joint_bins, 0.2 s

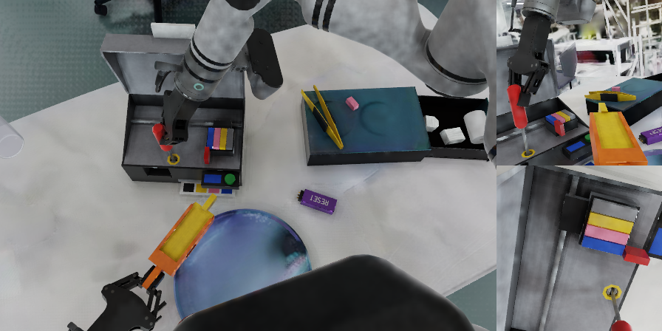R joints 86 89 -136 -47 106 66 -225, 439 35 184, 10 45 -89, -99 14 -4, 20. L joints 5 -63 163 108 139 -38 -162, 226 115 153, 59 -76 -27, -80 -58 -12, 10. Camera 101 10 725, 40 -14 -91, -34 -94 0

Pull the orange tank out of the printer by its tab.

126 126 127 122 126 124 143 28 128 128 128 128 128 128 128 0
